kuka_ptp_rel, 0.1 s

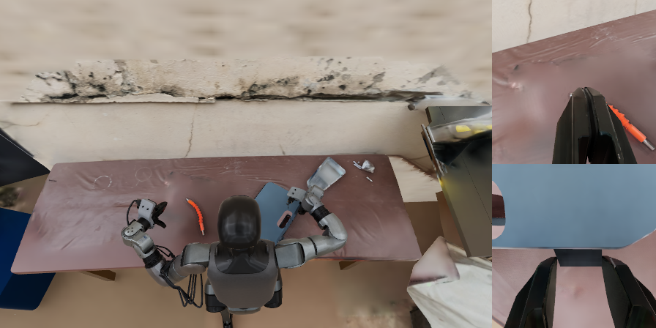R joints -40 -68 30 -10 0 62 76, 242 -260 71, 3 8 -100, 82 -57 -3, 31. L joints -2 38 62 -25 -10 52 -84, 221 297 186, 81 -45 -38, -48 -88 2, 0. Camera -175 7 1139, 52 -2 -86, -1 -100 2

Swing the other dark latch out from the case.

R: PTP_REL {A1 0.16, A2 -0.22, A3 -0.13, A4 -0.21, A5 -0.07, A6 0.33, A7 -0.09}
R: GRIP(53.7)
